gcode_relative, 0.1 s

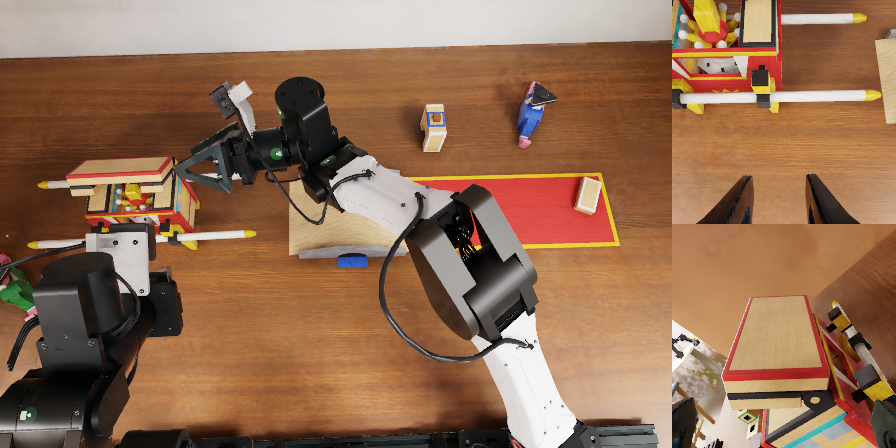R 407 224 187, -8 99 -9, 73 0 -69, 85. L 234 254 199, 67 1 -75, 2 -100 0, 27. Camera 66 30 793, 36 -1 -93, -3 -100 0

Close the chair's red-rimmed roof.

T1 G91 G1 X-0.7 Y1.5 Z0.1 A-0.1 B0.0 C0.1 S85.1
T2 G91 G1 X0.0 Y0.0 Z0.0 A0.0 B0.0 C0.0 S27.2
